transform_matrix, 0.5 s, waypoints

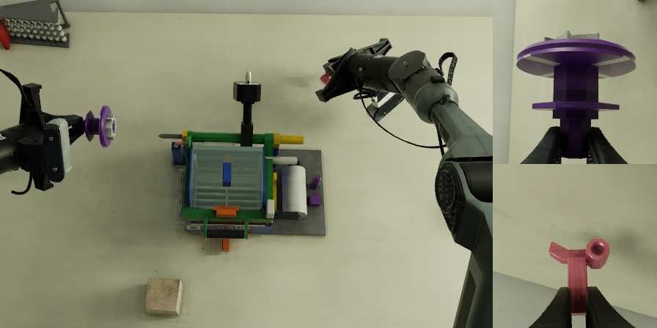R 567 -188 63, 58 40 -71, -65 75 -11, 11. L 393 254 126, 65 -50 -58, -66 1 -75, 17. Camera 3 2 849, 42 -3 -91, 0 -100 4
right matrix: -0.494 -0.649 0.579 0.567 -0.526 0.753 0.395 -0.188 -0.692 -0.109 -0.713 0.063; gripper: 0.011
left matrix: -0.381 -0.662 0.646 0.393 -0.865 0.010 -0.501 0.254 0.325 -0.750 -0.576 0.126; gripper: 0.017

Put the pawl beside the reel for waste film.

right matrix: -0.484 -0.654 0.581 0.567 -0.525 0.748 0.405 -0.187 -0.700 -0.109 -0.706 0.087; gripper: 0.000
left matrix: -0.382 -0.661 0.646 0.393 -0.865 0.010 -0.501 0.254 0.325 -0.750 -0.576 0.126; gripper: 0.000
